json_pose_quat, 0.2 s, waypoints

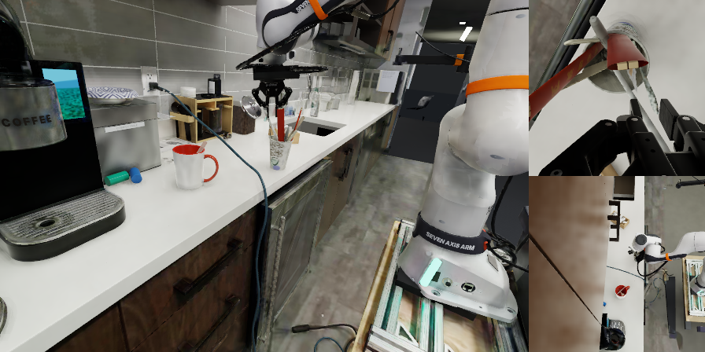R 558 -154 399, 3 -27 -96, 81 57 -13, 24. Camera 91 629 554, 47 -78 -40, -83 -55 9
{"arm": {"position": [0.558, -0.154, 0.399], "rotation": [0.074, 0.452, 0.882, -0.113], "gripper": 0.024}}

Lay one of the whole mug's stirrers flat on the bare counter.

{"arm": {"position": [0.550, -0.147, 0.448], "rotation": [0.125, 0.448, 0.880, -0.100], "gripper": 0.046}}
